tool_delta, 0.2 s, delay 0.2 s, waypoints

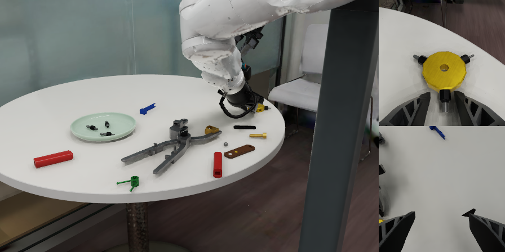R 149 315 1351, -52 82 -24, -41 0 91, 67. L 189 453 1195, 42 71 56, 80 0 -60, 28. Camera 465, 0 39 92, 100 0 0

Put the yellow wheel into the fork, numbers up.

R500500500501500500501 L501502500500500500472
